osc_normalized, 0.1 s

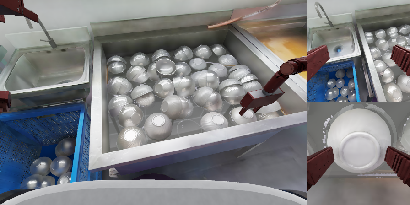R 501 -510 -78, 0 -1 -100, 23 -97 1, 76. L 519 405 387, 74 0 -68, 0 -100 1, 92. Base. Camera 63 5 582, 60 0 -80, 0 -100 1

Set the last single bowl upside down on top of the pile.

[-0.010, -0.013, -0.022, -0.004, 0.005, -0.007, -0.65, 0.000, 0.000, 0.000, 0.000, 0.000, 0.000, -1.00, 0.000, 0.000, 0.000]
